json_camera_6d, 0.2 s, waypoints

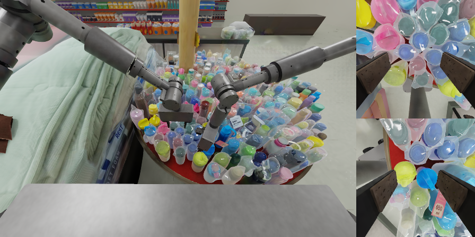R 121 118 588, -8 59 81, 45 -70 56, 60. L -7 36 656, 1 51 86, 100 3 -3, 78. Base. Head 0 49. Camera 751, 0 -66 -75
{"right": {"position": [0.121, 0.118, 0.588], "rotation": [-0.888, -0.410, 0.207, 0.452, -0.698, 0.555], "gripper": 0.060}, "left": {"position": [-0.007, 0.036, 0.656], "rotation": [0.042, -0.861, 0.507, 0.999, 0.032, -0.030], "gripper": 0.078}, "base": [0.000, 0.000, 0.000], "head": [0.001, 0.850]}

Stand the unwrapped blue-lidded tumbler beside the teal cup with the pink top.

{"right": {"position": [0.131, 0.112, 0.590], "rotation": [-0.940, -0.302, 0.159, 0.335, -0.736, 0.588], "gripper": 0.059}, "left": {"position": [-0.007, 0.036, 0.656], "rotation": [0.041, -0.862, 0.505, 0.999, 0.030, -0.031], "gripper": 0.078}, "base": [0.000, 0.000, 0.001], "head": [0.001, 0.848]}
